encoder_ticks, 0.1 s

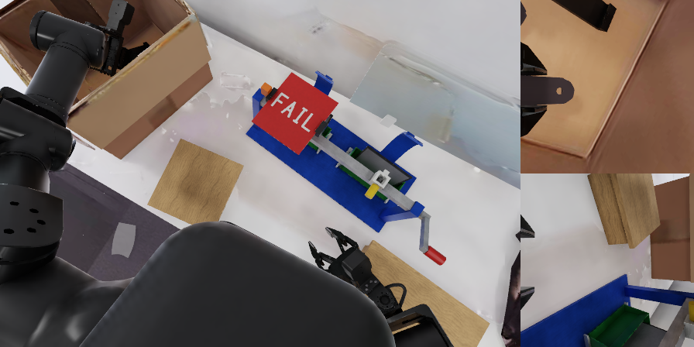R joints 21 -54 38 -109 -14 0 18, 235 -112 115, 32 75 -57, 92 -39 0, 48. L joints -23 44 -12 -46 26 52 -38, 437 528 78, 36 -24 -90, 6 -96 28, 29. Camera 159 20 966, 17 9 -98, 47 -88 0
2290,1437,2480,804,1890,2054,2255,48,1781,2546,1911,1529,2343,2642,1615,29

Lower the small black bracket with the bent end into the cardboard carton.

2290,1437,2480,804,1890,2054,2255,49,1780,2545,1911,1526,2344,2644,1616,0
